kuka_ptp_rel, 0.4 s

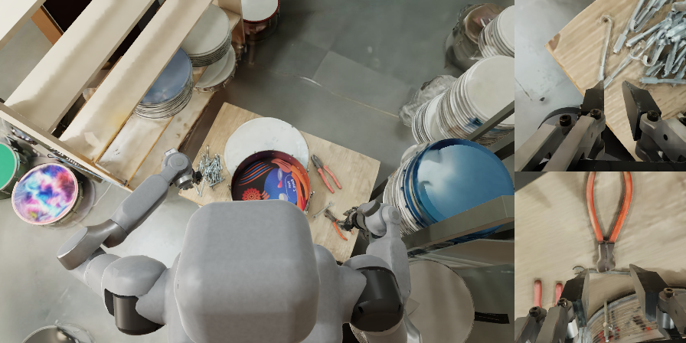R joints -89 69 44 106 141 33 67, 264 -312 87, 22 20 -96, -73 69 -2, 41. L joints 38 -48 21 -89 -119 23 -68, 408 243 79, 12 0 -99, 49 -87 6, 19. Camera -1 -15 1415, 33 1 -95, -2 -100 -2

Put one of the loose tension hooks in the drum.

R: PTP_REL {A1 0.75, A2 3.04, A3 0.42, A4 -1.30, A5 -2.33, A6 1.21, A7 -0.86}
R: GRIP(41.7)
L: PTP_REL {A1 -0.86, A2 -0.51, A3 2.76, A4 0.80, A5 4.05, A6 1.21, A7 1.05}
L: GRIP(19.8)
